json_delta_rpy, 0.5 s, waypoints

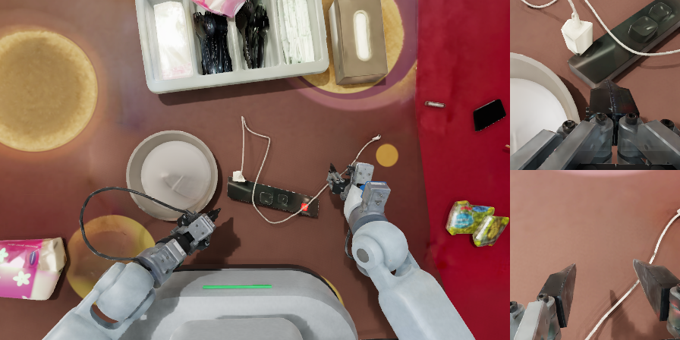R 320 -280 112, 54 -4 -84, -8 -100 -1, 51. L 208 49 143, 40 -50 -77, -78 -63 0, 0. Camera 297 -7 926, 2 -5 -100, 0 -100 5

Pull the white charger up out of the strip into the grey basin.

{"right": {"position": {"x": 61.0, "y": -92.1, "z": -27.0}, "rotation": {"roll": 0.7, "pitch": 11.1, "yaw": -40.9}, "grip": 0.33}, "left": {"position": {"x": -0.1, "y": 0.0, "z": 0.0}, "rotation": {"roll": 0.0, "pitch": 0.1, "yaw": 0.0}}}
